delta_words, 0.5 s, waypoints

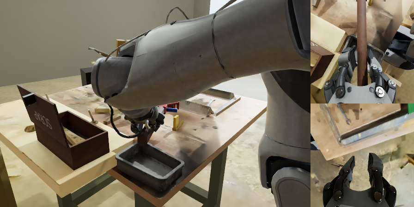R 383 228 1267, -36 91 -21, -50 0 87, 33. L -16 287 559, 15 72 68, 98 0 -21, 26. Camera 427, 0 37 93, 100 0 0

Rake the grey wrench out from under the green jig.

R right 0 open 1 L right 61 down 19 away 18 tipaway 4 cw 7 tipright 1 close 26
